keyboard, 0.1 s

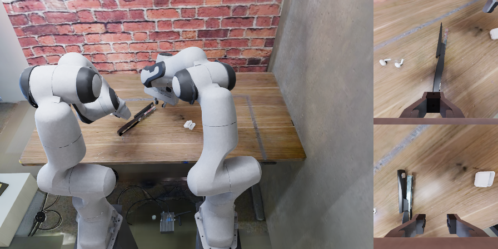R -144 976 1037, -15 97 -20, 86 3 -51, 33. L -362 980 955, 14 97 19, 86 -2 -51, 0. Camera 1113, 0 74 67, 100 0 0

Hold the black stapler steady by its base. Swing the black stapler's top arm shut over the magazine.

R> a8 f5 w7 e1 L> f5 w5 e1
